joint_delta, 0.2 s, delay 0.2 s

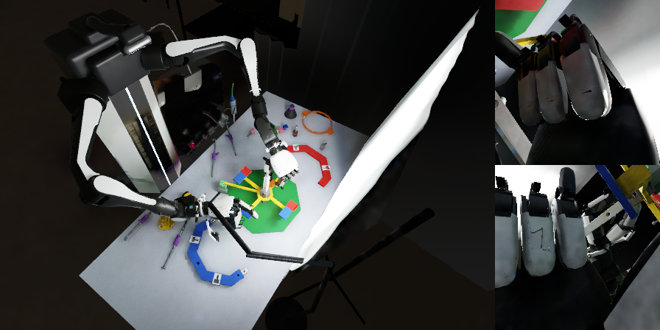R joints -47 -83 83 8 65 -90, 543 -37 76, 36 62 -70, -54 -48 -69, 95, tips 35 127 69, 35 6 77, 23 74 8, 39 72 -5, 53 72 -17. L joints 27 -67 74 -75 -17 122, 523 171 79, -2 -63 -78, 100 -7 3, 15, tips 31 -93 69, 31 -51 72, 20 -74 9, 32 -73 -5, 47 -73 -20. Camera 792 -290 1024, -36 40 -84, 74 67 0

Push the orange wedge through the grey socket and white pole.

L491485498466489534485t500500500
